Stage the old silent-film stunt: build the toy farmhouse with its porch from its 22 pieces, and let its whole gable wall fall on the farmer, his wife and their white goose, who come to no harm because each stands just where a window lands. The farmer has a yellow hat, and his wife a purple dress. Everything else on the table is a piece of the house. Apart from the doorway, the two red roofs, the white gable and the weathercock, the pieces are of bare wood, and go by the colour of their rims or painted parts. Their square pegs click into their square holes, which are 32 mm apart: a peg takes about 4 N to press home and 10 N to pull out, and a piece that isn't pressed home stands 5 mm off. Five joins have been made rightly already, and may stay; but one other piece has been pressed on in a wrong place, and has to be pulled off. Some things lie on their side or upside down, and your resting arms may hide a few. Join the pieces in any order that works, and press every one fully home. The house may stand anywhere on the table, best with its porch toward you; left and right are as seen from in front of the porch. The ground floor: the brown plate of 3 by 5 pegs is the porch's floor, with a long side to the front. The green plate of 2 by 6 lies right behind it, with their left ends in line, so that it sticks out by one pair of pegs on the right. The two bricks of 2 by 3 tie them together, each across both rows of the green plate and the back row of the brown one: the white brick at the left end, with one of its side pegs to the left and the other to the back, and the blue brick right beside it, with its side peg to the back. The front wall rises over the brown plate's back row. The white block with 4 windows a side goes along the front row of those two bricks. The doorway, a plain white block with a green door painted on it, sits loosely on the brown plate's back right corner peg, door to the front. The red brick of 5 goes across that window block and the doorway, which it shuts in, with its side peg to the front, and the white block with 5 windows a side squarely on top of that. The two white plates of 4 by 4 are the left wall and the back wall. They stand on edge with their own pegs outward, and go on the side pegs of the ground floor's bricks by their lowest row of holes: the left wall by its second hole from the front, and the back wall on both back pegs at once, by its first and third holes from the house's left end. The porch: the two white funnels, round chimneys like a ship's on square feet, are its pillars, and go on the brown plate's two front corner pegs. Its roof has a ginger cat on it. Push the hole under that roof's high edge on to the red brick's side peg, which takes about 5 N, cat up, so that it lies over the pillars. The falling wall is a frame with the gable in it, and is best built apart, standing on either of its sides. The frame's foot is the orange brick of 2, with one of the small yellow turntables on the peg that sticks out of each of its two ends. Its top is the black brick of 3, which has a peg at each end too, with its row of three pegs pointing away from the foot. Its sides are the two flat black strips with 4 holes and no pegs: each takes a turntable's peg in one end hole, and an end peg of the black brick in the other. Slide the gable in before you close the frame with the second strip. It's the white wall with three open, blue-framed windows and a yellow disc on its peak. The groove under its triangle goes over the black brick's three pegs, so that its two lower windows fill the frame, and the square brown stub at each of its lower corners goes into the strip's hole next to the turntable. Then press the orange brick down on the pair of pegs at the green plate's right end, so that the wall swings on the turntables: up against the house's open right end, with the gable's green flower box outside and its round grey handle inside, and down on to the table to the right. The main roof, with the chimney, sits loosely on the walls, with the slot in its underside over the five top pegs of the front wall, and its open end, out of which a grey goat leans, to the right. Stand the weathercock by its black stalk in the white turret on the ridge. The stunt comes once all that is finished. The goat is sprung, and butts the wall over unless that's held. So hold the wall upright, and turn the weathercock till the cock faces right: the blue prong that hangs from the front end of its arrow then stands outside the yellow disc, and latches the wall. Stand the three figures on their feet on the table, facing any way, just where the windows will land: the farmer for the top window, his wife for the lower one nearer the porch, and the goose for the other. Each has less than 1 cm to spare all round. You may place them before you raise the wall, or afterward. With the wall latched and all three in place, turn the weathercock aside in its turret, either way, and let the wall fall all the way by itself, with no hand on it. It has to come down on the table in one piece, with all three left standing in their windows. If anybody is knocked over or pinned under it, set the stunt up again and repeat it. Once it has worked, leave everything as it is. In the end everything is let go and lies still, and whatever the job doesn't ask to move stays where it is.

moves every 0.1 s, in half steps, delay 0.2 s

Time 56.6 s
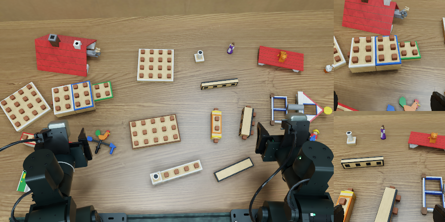C570 R569671303495552585600503504073 L434671297487555583599501515072

R526460506476512494495 L469452502480492496500
R520464508487510495500 L478458506490496498500
R512482507495506496500 L490480504498500499500
R504500506499502497500 L496498505500502500500
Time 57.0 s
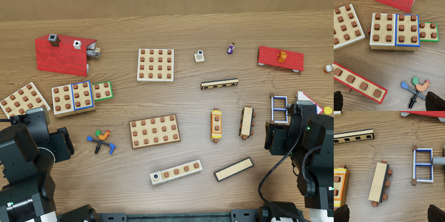C570 R572668302500573568600502497065 L426666295483574566597500526066

R502500505 L500500504
R503498503 L500500504
R505498504
R505498504 L500498504
R505498504 L500498504
R503498503 L500498504
R503498503 L500498504
R505498504 L500498504
R503498503 L500498504
R503498503
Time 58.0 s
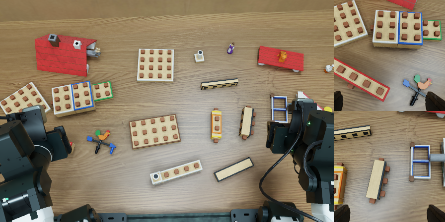C570 R573668302501575566600502496065 L425665295483575564596499527066

R503498503
R503498503
R503498503
R503498503
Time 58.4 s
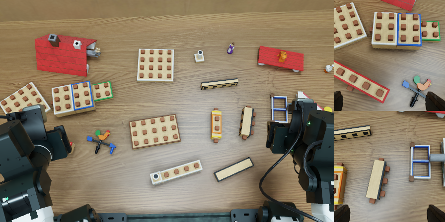C570 R573668302501575566600501496065 L425665296483574565597500525066

hold
hold
hold
R509508495496508500500 L505490504498504504500
